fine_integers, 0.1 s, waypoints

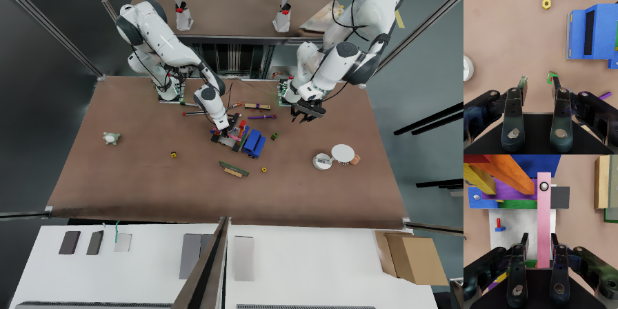R 441 -5 168, 11 25 -96, 91 -41 0, 34. L 452 368 365, 19 -8 -98, -42 -91 0, 32. Camera 877 25 1053, -31 0 -95, -2 100 0
44077,-485,16838,-24927,-16203,-3361,3358,45153,36786,36524,30150,-6603,3115,3206

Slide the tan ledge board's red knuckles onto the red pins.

44347,-534,17410,-25100,-16141,-3242,3354,45152,36784,36525,30171,-6593,3099,3204
